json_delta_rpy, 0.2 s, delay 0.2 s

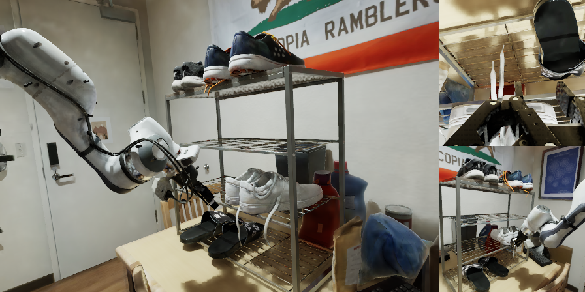R 588 -53 246, 57 -16 -81, 27 96 0, 43. Camera 84 -655 524, 68 73 -12, 73 -68 -7

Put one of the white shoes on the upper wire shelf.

{"arm": {"position": {"x": 9.0, "y": 8.4, "z": 25.2}, "rotation": {"roll": -2.1, "pitch": -5.4, "yaw": -0.7}}}
